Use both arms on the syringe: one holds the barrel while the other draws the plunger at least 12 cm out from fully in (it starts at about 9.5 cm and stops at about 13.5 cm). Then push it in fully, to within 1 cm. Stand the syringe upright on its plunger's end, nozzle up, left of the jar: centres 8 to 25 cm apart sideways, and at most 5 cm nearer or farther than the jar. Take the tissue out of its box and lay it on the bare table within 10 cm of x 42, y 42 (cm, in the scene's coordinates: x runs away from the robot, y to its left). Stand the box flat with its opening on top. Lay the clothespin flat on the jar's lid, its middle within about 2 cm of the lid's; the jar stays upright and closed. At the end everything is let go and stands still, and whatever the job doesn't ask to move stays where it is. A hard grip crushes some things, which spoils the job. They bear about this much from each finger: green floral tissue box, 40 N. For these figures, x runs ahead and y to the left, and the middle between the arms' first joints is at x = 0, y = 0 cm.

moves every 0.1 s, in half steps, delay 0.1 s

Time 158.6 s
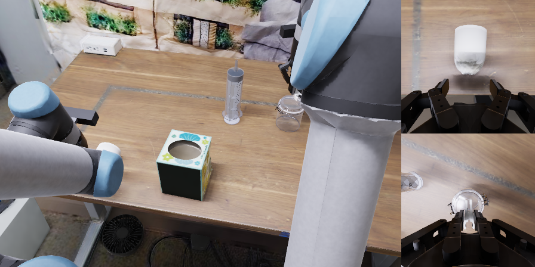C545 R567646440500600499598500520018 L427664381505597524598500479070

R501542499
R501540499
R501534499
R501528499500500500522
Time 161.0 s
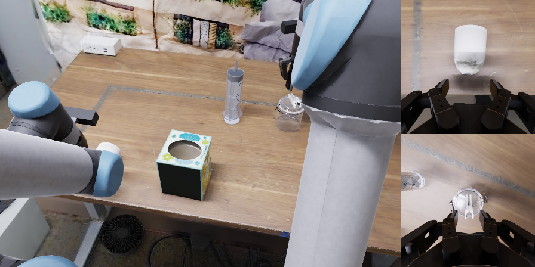C545 R567642440500600499598500520040 L427664381505597524598500479070

R500490503
R501494501
hold
hold
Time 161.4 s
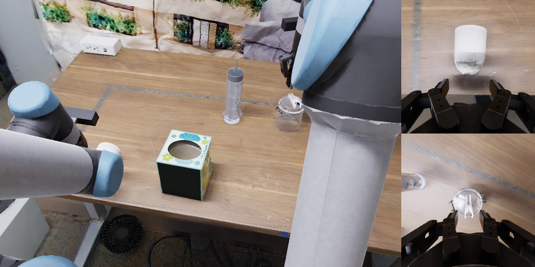C545 R567641440500600500598500520040 L427664381505597524598500479070

hold
hold
hold
hold
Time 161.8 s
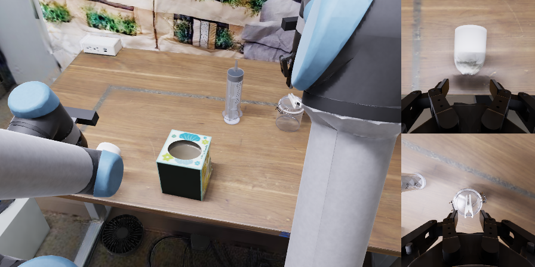C545 R567641440500600500598500520040 L427664381505597524598500479070

hold
hold
hold
hold
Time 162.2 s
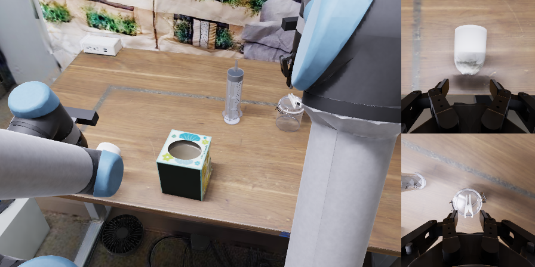C545 R567641440500600500598500520040 L427664381505597524598500479070

hold
hold
hold
hold
